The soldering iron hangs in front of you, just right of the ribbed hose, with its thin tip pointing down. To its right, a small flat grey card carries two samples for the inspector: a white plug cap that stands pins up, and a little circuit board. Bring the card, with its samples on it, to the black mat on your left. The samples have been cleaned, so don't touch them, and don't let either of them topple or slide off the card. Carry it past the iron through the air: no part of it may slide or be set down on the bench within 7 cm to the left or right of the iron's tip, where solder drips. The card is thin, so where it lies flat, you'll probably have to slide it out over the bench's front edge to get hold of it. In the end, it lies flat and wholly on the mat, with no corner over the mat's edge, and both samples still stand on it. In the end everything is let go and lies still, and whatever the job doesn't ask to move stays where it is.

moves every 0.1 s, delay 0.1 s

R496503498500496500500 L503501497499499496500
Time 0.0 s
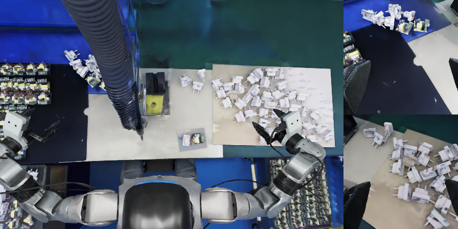C581 R585669274458563566586505550083e578656207 L411671273540557572588498453082e422661206

R492505496500493500500 L506502494497498493500
R485511493499485500500 L513502488495496486494
R480516490499480500500e502494495 L517502484493494481494e501496484
R474520487499474500500e502494496 L523503479491492474490e502497480
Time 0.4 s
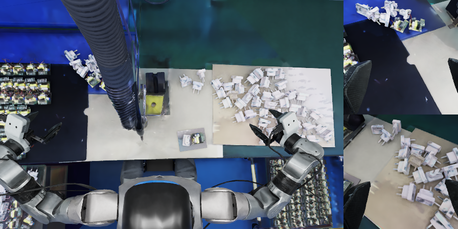C581 R580672272450564559578505562083e578656207 L414673269544556570589483457077e422662204

R469521485500470501500 L526502477490492471493
R466522485500467501500 L528500477491491469490
R466523484500467501500 L527502476490490469493
R466526482499467500500 L527503475489490469491
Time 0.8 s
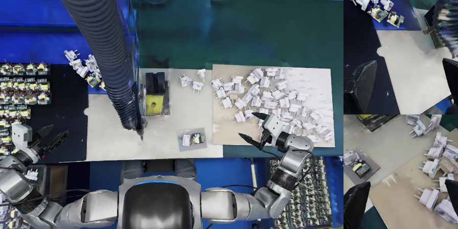C581 R569680266432564536551505586083e578655208 L423675261555547569581448472065e425662197

R465525482499467501500 L527504475488491469494e511507482
R459527483499466501500 L527504474488491469490e512502477
R455530483499467502500 L529503474489491468493
R455530484498470502500 L530502475490491467490
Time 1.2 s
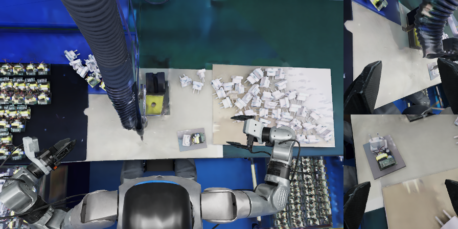C581 R555688261423564506513506599083e578654213 L432679251561537570559420491054e429664190

R458529484498473501500 L529500476491492467493
R468523487498480500500 L536501475491495467489
R475518490499485500500 L543505473491499467492
R487510495499492499500e501496510 L554509474494507473488
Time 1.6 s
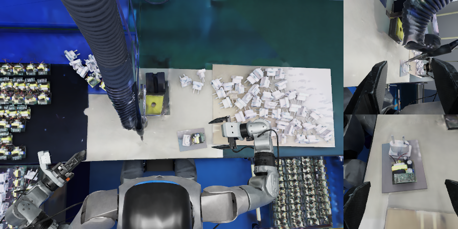C581 R543696256424563485487507599083e577657218 L444682242566522571525403506041e435664181

R493504498500496500500e503490508 L561512475497514479492
R497500499 L565516477500520487490
R495500500 L565518477501523491493e509499493
R498499502 L564518479503524493490e503498497
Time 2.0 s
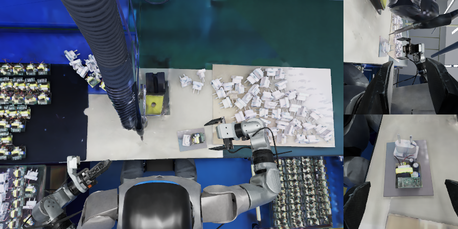C581 R542698255425564482483508598083e577656220 L464687235582509556508400504028e442667178

R499498503e503491506 L563516480504523492493
R499499502e503490507 L553512483503519492493
L543509485502515493500
R498501499 L526504490500509495500
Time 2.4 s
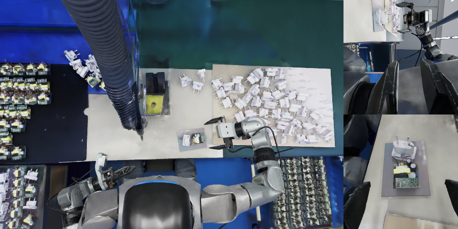C581 R541698255425563482483507598083e578654221 L482692230593502536503400499019e443668178

L514501494500504497500
L506498497
L505498497
L505497497
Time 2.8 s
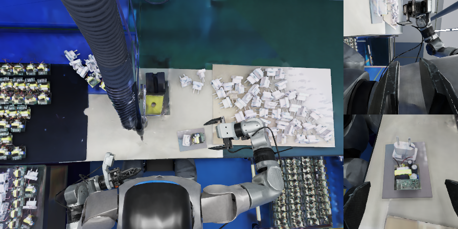C581 R542698255425563482483508598083e578654221 L484693229594501533502400498018e443669179

L505497497
L503498498
L502499499
hold
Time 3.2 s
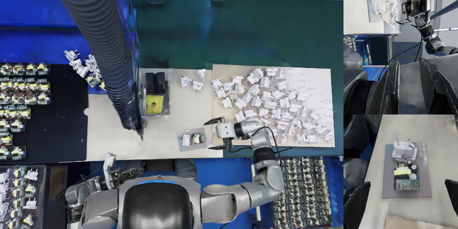C581 R542698255425563483483507598083e578654221 L485692228595500532501400498018e444669179

hold
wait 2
R495505499
R490511498
R483518497499498499500
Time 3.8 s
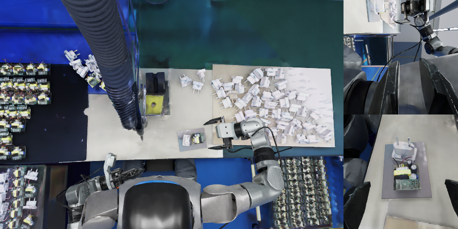C581 R540699255425563483483507598083e577655222 L486692228595500532500400498018e444669179

R479523496
R480524495
R483523494
R488519495e495507506
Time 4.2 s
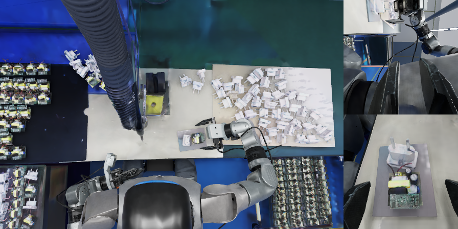C581 R534706255425563482482507598083e575658223 L486692228595500532500400498018e444669179

R491516496e496505506
R496511493
R498505491
R499503491502498501500
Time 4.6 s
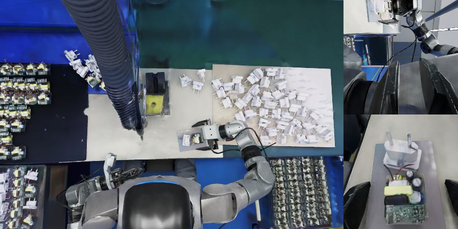C581 R532710254425564482483507598083e574660223 L486692228595500532500400498018e444669179

R499503490503498501500
R499504493506498501500
R499505495508499501500
R500505496506499501500
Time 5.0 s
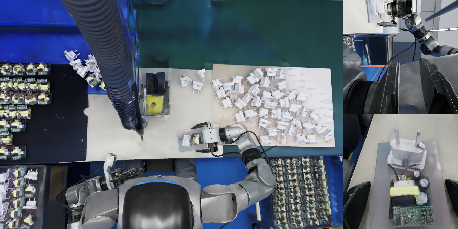C581 R532710252425564486482501598083e575660222 L486692228595500532500400498018e444669179

R500503497
R499502497500500500485
R499502497499500500485
R499502496499500500488
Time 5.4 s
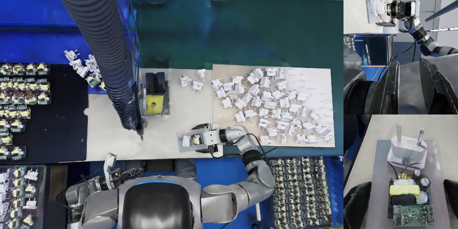C581 R532711252424564488482497598080e575660221 L486692228595500532500400498018e444669179

R500503496499499500488
R500502497499500500488
R499495496
R498487497
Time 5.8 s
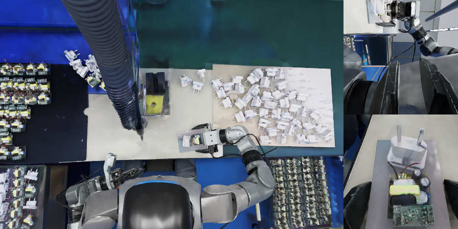C581 R532710252424564488482498598080e575659220 L486692228595500532500400498018e444669179

R490477493
R481468494
R470469491
R464473489501501502490
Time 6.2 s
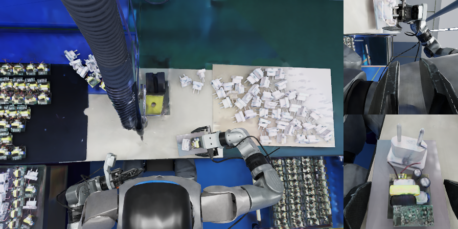C581 R528703248426566486481500598080e578653218 L486692228595500532500400498018e444669179

R467480490
R468482489
R467482488501502501490
R469483487
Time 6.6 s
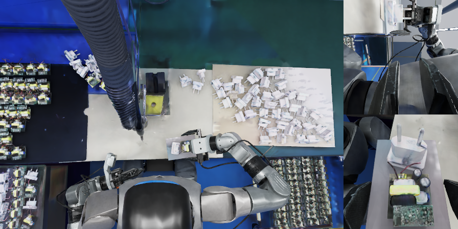C581 R517697245425565488483498599080e580650217 L486692228595500532500400498018e444669179

R472485487
R477488489
R480489490
R483491491
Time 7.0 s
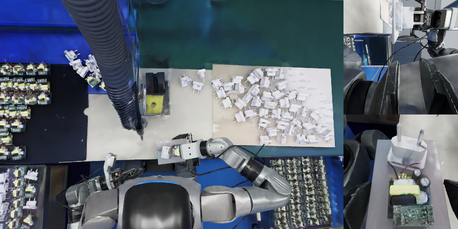C581 R509693241425566489484498599080e580649218 L486692228595500532500400498018e444669179

R485492492499500502490
R490494494
R492495495
R492495496
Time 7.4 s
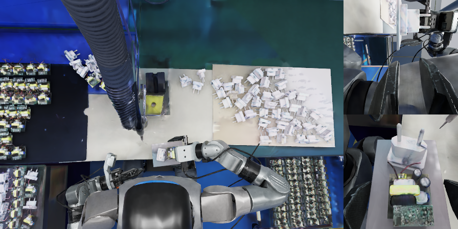C581 R506692240425565490485499599080e579650219 L486692228595500532500400498018e444669179

R490494495
R489493494
R489493494
R492495495
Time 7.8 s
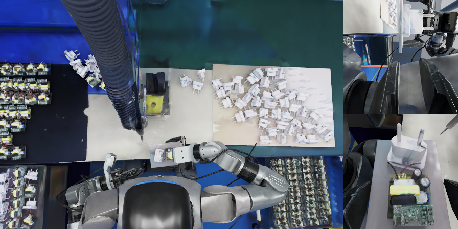C581 R504690239425565490485498599080e579651219 L486692228595500532500400498018e444669179

R495497496
R497497497
R497497497
R497497497
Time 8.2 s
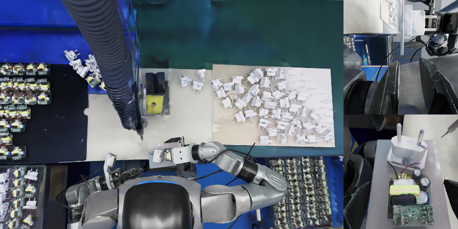C581 R503690239425565490485499599080e579652220 L486692228595500532500400498018e444669179

R498498498
R498498499
R498498499
hold
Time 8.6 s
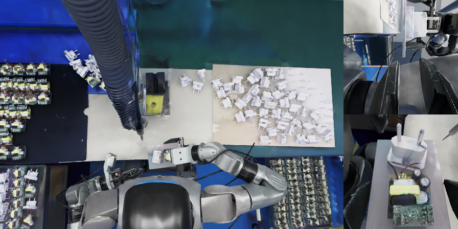C581 R503690238424565489484499599080e579652220 L486692228595500532500400498018e444669179

hold
hold
hold
L506501501
L512502502
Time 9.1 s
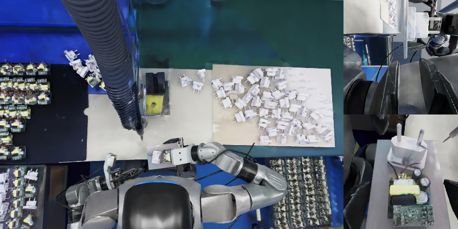C581 R502689238424564489484499599080e579652220 L486692228594500533500400499018e445669179

L517502503
L518501504
L516500504
L514499503e500503503
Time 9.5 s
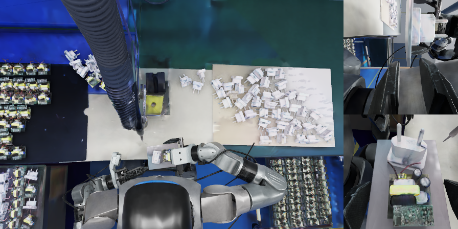C581 R503689238424564489484499599080e579652220 L491693230594500533501400499018e448671179

L508498501e497501503
L504497501
L502499501500501499482
L502499500500501499482
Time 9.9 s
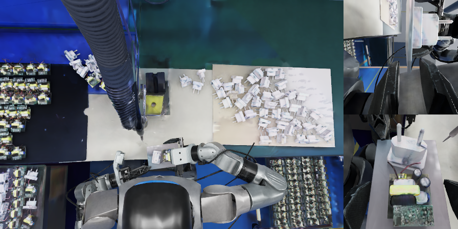C581 R503689238424564489484499599080e579652220 L493693230595500533501400498007e448672179

L502499500500501499493
hold
hold
hold
R500500500500501500514
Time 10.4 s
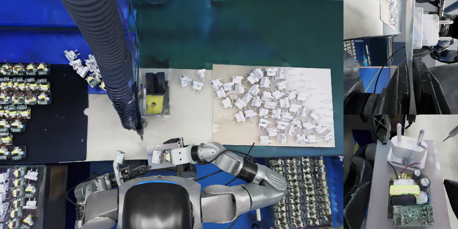C581 R503689238424565489484499599080e579652220 L493693230595500532501400499003e448672180

hold
hold
hold
hold
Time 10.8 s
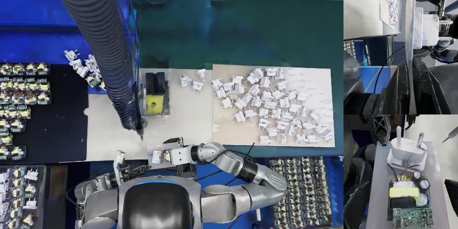C581 R502689238424564489485498599082e579652220 L493693230595500532501400499003e448672180

hold
R505492501
R509483502
R521482504 L493499497
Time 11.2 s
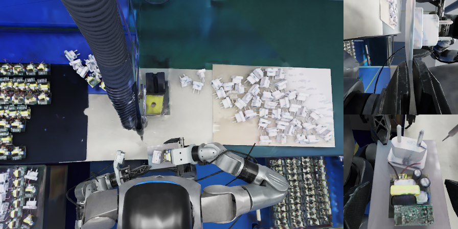C581 R504688238425565490486499599082e580648219 L493693230595500532501400499003e447671180

R530485506 L486499495
R534490509 L473501491
R531489512504499502500 L463504490500498501498
R518491510504499502500e499477500 L472504493500497502498
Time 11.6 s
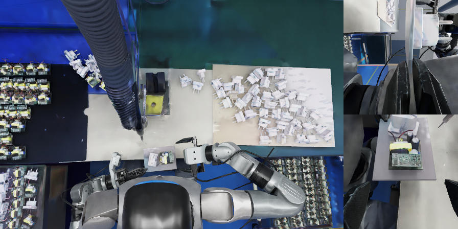C581 R516685239425565489486501599082e582637215 L487692227595498531498400499003e443668179

R508494508503499502500 L470504497500494502498
R500497505 L465503498500492502498
R501500502 L456505497500491503498
L454505499500488502498
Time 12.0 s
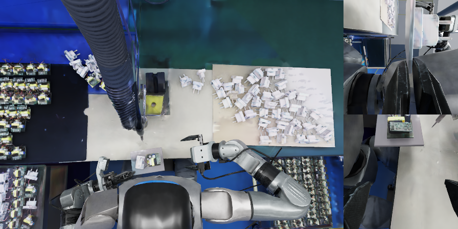C581 R517683240424564490485499599082e582633215 L476692226593497538497400499003e439663178

R501500502 L453506500500486503498e487484500
L454506500500486503498e488485501
L456506502500482503498
L458507504500479502498
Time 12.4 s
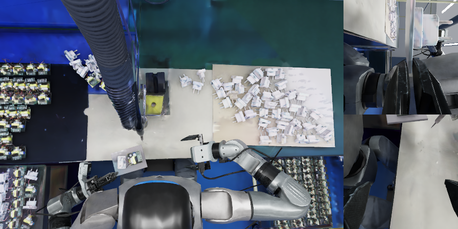C581 R517683241424564490485498599082e582633215 L462694226586498552498400499003e436659177

L457507504500476503498
L457508504500476503498
L459508504499476503498e501498498
L461509505498476503498e501498498
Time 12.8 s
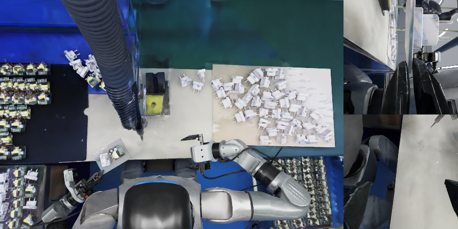C581 R518683241424564490485498599082e582633215 L449696228568497573498400499003e437660176

L463509506498476503498
L465511506497476503498
L464511507497476504498
L463510507497476504498
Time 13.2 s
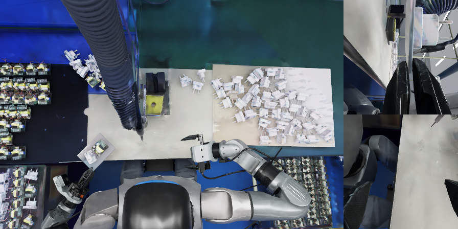C581 R518683241424564490485498599082e582633215 L439699230546499589498400500003e439661176

L464509507497476503498
L464509507497476503498
L466509509496476503498
L468509511495476503498
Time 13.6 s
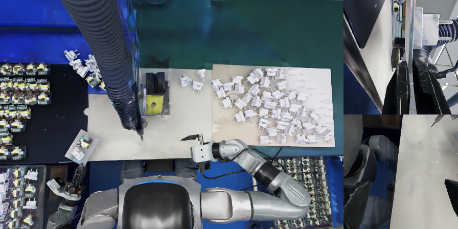C581 R518683241424564490485498599082e582633215 L430703234520502598498400503003e444665175

L471508514494477503498
L474507516494478503498
L476505515494480503498
L478504512494482504498
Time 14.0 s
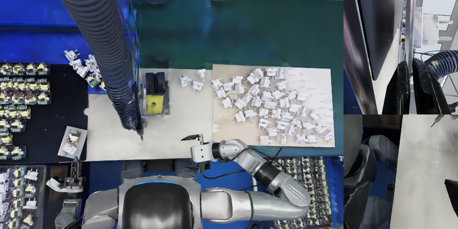C581 R518683241424564490485498599082e582633215 L424707239495509600496400509003e450669176

L482505508495487504498e518513506
L486507505495491503498e514513508
L490510500494495503498
L493511498494497502498
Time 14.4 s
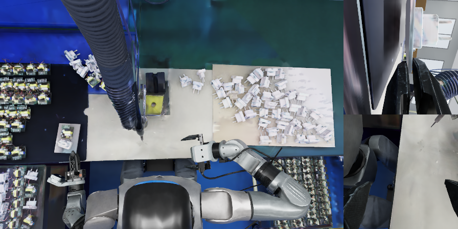C581 R518683241424564490485498599082e582633215 L420709243483513598496401512003e456673177

L493508497490498501514
L493506496485498500508
Re499495502 L493503495482499499506e508499498
Re499495502 L494504493481499499500e508501500
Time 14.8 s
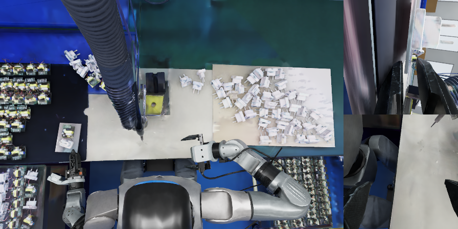C581 R518683241424564490485499599082e582633215 L420711243483526595494403525012e457673177

L493502489485499500500
L494501486489499501500
L494498481494499501500
L494496476496499501500
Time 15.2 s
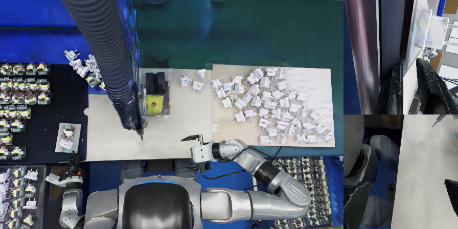C581 R518683240424564489485499599082e581632216 L420712240484538591493407537012e460673177

L494492475499499502508e506495495
L493490478500498502508e506498497
L493491479499498503505
L494493482498499502500
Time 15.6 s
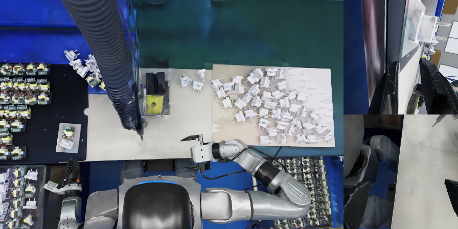C581 R518683240424564489485499599082e581632216 L420709235484536592493407536019e461671175

L494494485498499502506
L494493489499499502506
L493491490e503501501
L493491490500498503500e504502502
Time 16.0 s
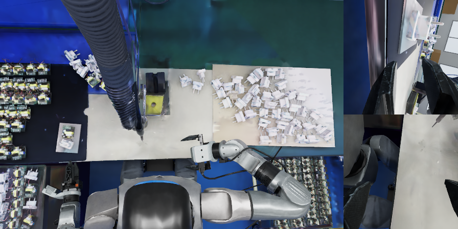C581 R518683240424564489485499599082e581632216 L420707232484536592493407535025e462670174

L493491489499498503500
L494495490498499502500
L494497492498499502500
L494498493498498502500
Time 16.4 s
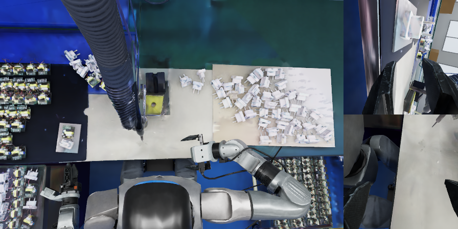C581 R518683240424564489485499599082e581632216 L420705232484534593493406533025e462671174

L494499492498498502500
L494500493498498502500
L494500493497498502500
L495501494497498501500
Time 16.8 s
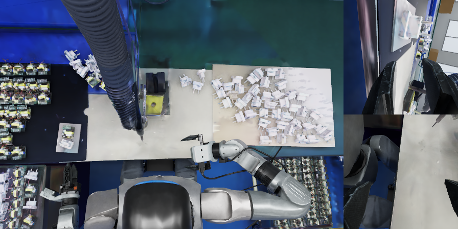C581 R518683240424564489485499599082e581632216 L420704231484534593494406534025e462671174

L497501496
L498499499
hold
hold
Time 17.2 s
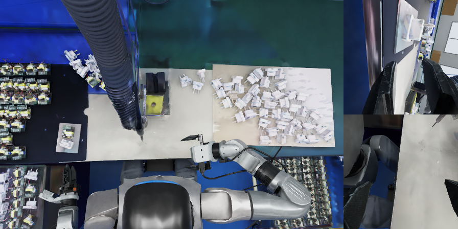C581 R518683240424564489485499599082e581632216 L419705230483536592494407535025e463670174

hold
hold
hold
hold
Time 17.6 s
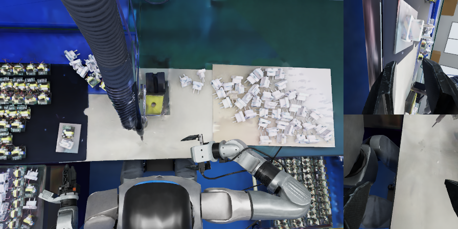C581 R518683240424564489485499599082e581632216 L419705230483536592494407536025e462670174

hold
hold
hold
hold
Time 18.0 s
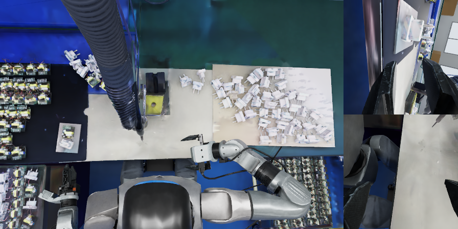C581 R518683240424564489485499599082e581632216 L419705230483536592494407536025e462670174

hold
hold
hold
hold
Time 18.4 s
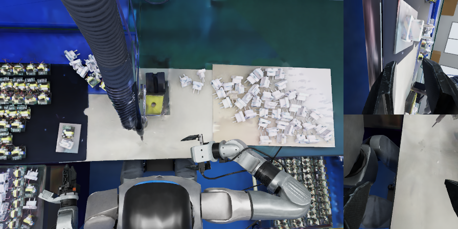C581 R518683240424564489485499599082e581632216 L419705230483536592494407536025e462670174

done
